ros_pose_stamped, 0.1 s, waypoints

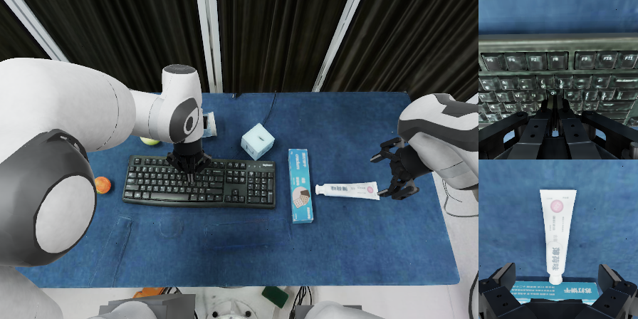R 368 -383 128, -2 34 -94, -100 -1 1, 85. L 403 118 42, -43 3 -90, -6 -100 -1, 1. Camera 109 -15 873, 38 -1 -92, 0 -100 1
right_pose: {position: {x: 0.3682, y: -0.3827, z: 0.1282}, orientation: {x: -0.699, y: 0.694, z: 0.128, w: 0.116}}
right_gripper: {position: 0.0849}
left_pose: {position: {x: 0.4029, y: 0.1180, z: 0.0418}, orientation: {x: -0.975, y: 0.026, z: 0.219, w: 0.009}}
left_gripper: {position: 0.0013}

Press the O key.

right_pose: {position: {x: 0.3681, y: -0.3827, z: 0.1281}, orientation: {x: -0.699, y: 0.694, z: 0.128, w: 0.116}}
left_pose: {position: {x: 0.3992, y: 0.1238, z: 0.0560}, orientation: {x: -0.975, y: 0.027, z: 0.219, w: 0.007}}
left_gripper: {position: 0.0000}
